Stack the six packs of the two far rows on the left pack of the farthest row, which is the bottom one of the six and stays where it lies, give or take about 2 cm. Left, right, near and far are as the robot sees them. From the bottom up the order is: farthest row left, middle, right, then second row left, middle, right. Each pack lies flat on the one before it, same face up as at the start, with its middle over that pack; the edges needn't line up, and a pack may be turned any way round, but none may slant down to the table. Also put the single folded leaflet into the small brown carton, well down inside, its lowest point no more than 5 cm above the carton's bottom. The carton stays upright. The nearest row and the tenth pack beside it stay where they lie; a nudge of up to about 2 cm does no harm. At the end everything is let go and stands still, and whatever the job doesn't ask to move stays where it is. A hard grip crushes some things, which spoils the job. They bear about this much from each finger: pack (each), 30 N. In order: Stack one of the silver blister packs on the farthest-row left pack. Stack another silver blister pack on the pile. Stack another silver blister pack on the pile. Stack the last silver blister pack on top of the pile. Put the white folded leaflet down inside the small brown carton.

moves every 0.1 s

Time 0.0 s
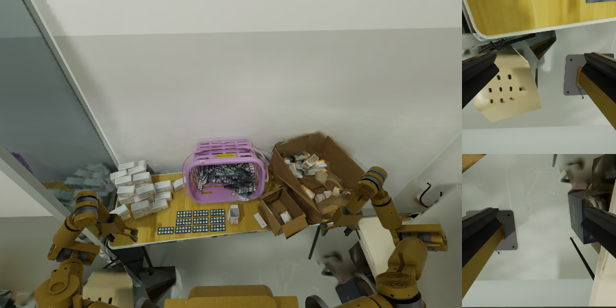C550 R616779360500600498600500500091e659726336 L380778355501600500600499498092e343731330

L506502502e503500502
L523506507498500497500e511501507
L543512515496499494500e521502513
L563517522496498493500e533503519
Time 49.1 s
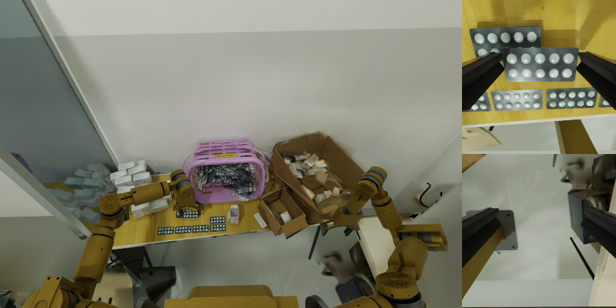C550 R616779360500600498600500500091e659726336 L442805403500600505600500503083e393697356

L461503520500496500500e478501501
L489501504
hold
hold
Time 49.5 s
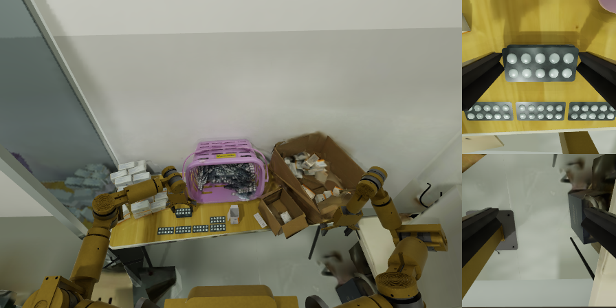C550 R616779360500600498600500500091e659726336 L436805406500600505600500505083e388697356

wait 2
L501503500
L501505500
L501506499
L501505499
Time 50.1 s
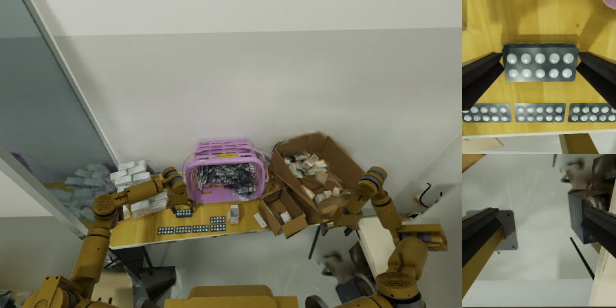C550 R616779360500600498600500500091e659726336 L436807405500600505600500505083e389698356

L501504499
L500502500500501500514
L500500500500501500508
L500500500500500500506
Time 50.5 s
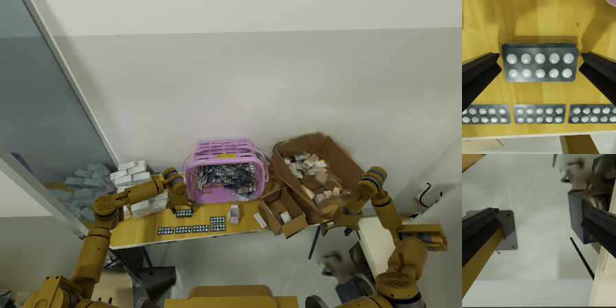C550 R616779360500600498600500500091e659726336 L436808405500600505600500505088e389698356

hold
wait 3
L499494500
L499488499
L499487500
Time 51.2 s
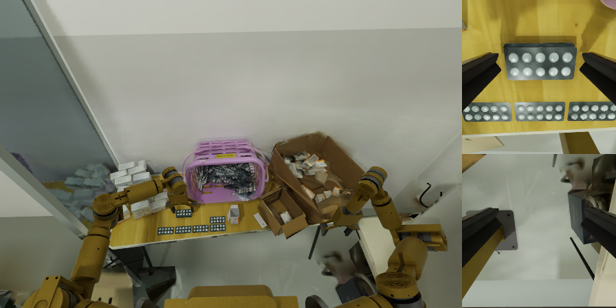C550 R616779360500600498600500500091e659726336 L436806405500600505600500504089e388697356

L500492501
L500497501
hold
hold
L511501499e510501500
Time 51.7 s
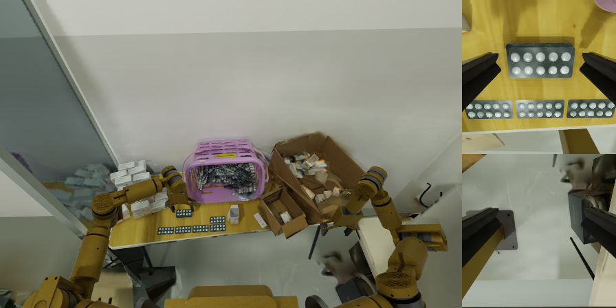C550 R616779360500600498600500500091e659726336 L437804405500600505600500504089e390697356

L540503496503500501500e532504498
L572506488506500501500e556508494
L591507477507502501500e569510487
L587506471506502500500e566509483
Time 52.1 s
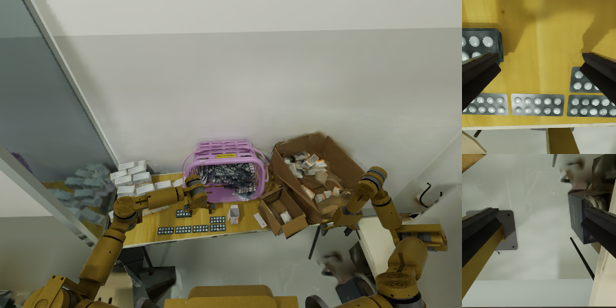C550 R616779360500600498600500500091e659726336 L464806401498599513600501506089e408699353

L562503475504502499500e544506485
L527501488e519503493
L506501497
hold
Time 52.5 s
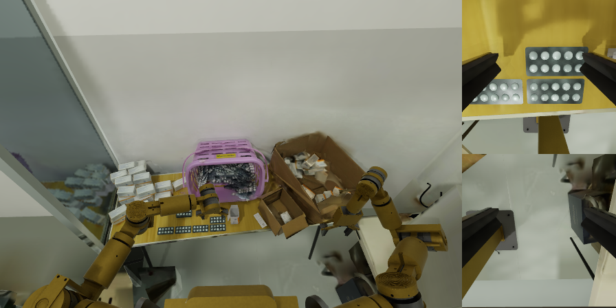C550 R616779360500600498600500500091e659726336 L476806396500599516600500505089e418700350

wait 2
L499506500499500500495
L497511500499500500495
L496513500500500500495
L494511499
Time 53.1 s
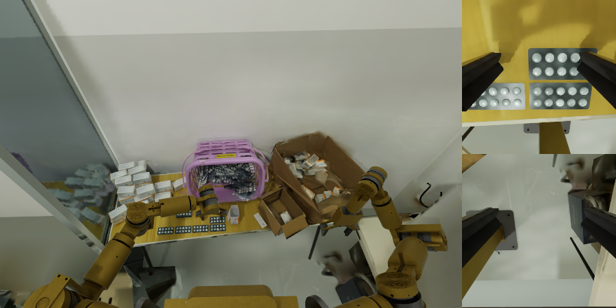C550 R616779360500600498600500500091e659726336 L474810397499599515600500505085e417702350

L491509497
L488505497
L485502498
L484501499
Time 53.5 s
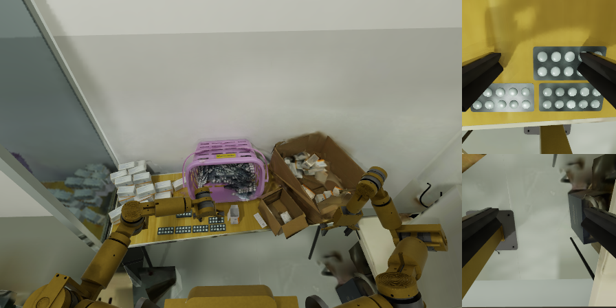C550 R616779360500600498600500500091e659726336 L471811396500599516600499505085e412703352

L484501500
L484501499
L487501499
L494495502500500500506
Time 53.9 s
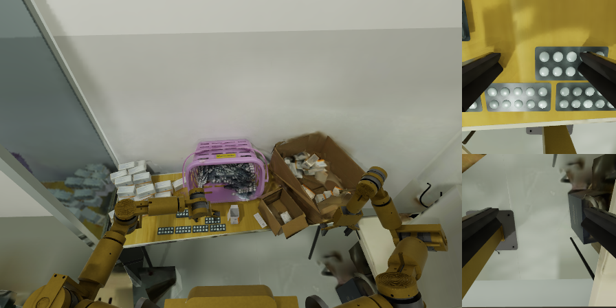C550 R616779360500600498600500500091e659726336 L466811396500599516600499505086e406702353

L500489503500500500505
L502491502
L505496501
L507499500
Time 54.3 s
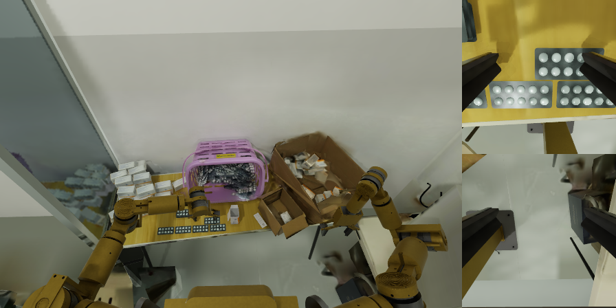C550 R616779360500600498600500500091e659726336 L466810396500599515600500505089e406701354

L508500500
L508500500
L507500500
L506500500
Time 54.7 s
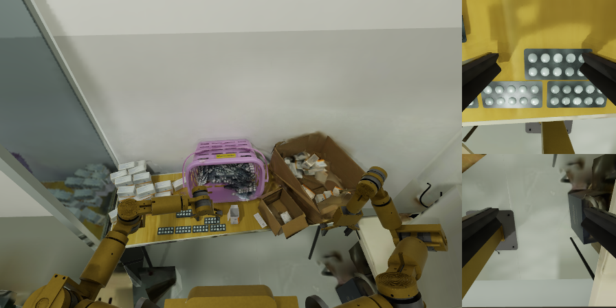C550 R616779360500600498600500500091e659726336 L469809396500599516600499505089e410701353

L505500500
L505500499
L505500499
L504500500
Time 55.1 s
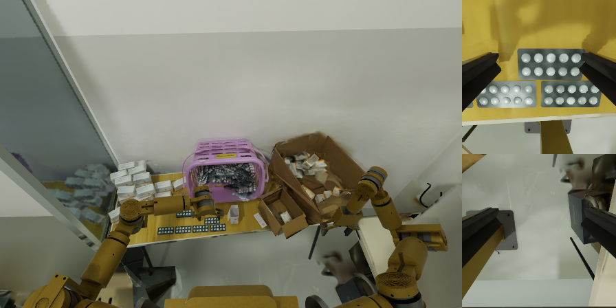C550 R616779360500600498600500500091e659726336 L471809396500599516600499505089e412701352

L504500500
L503500500
L503500499
L502500500
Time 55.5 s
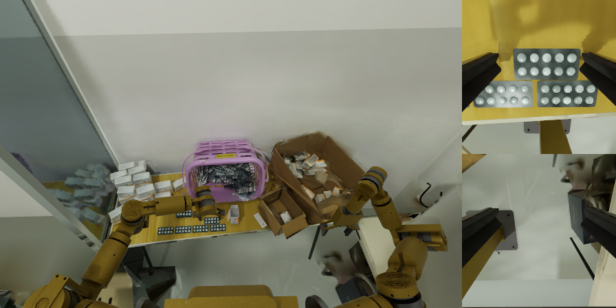C550 R616779360500600498600500500091e659726336 L472809396500599516600499505089e413701352

L502500500
L502501500
L501502500
L501503500
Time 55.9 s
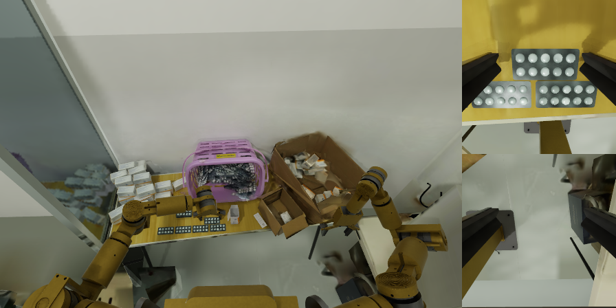C550 R616779360500600498600500500091e659726336 L473809396500599516600499505089e414702351

L501503500
L501502500
L501502500
L501503500
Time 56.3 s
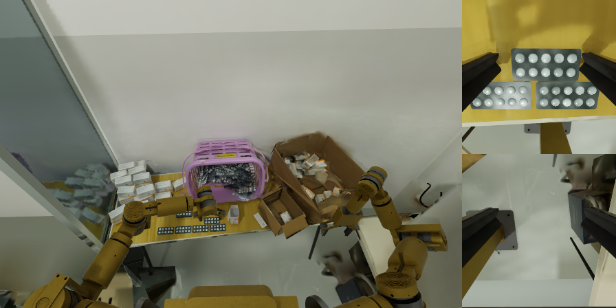C550 R616779360500600498600500500091e659726336 L473810396499599515600500505089e415702351

L501503500
hold
hold
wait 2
L503501498499501501500
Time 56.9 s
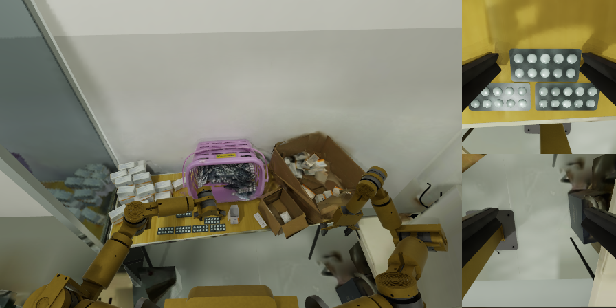C550 R616779360500600498600500500091e659726336 L473811396499599515600500505089e416703351

L506502497
L506503498
L502504500
L500503500500500500495
